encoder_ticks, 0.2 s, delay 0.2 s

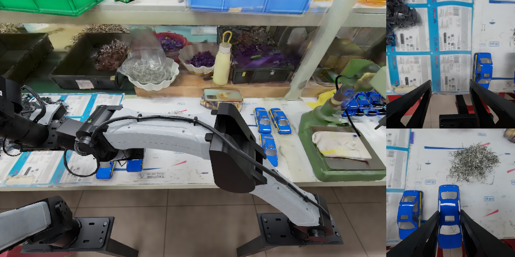R joints 75 142 131 -71 33 71, 220 160 80, 56 -2 -83, 2 -100 4, 39. L joints 22 63 45 -54 8 20, 217 371 104, 33 -2 -94, 0 -100 2, 69. Camera -92 -7 552, 63 -3 -77, -2 -100 2
2903,3662,3539,1241,2423,2856,39,2296,2762,2557,1432,2138,2275,69

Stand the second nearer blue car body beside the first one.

2916,3742,3650,1241,2441,2874,26,2296,2762,2558,1431,2138,2276,70
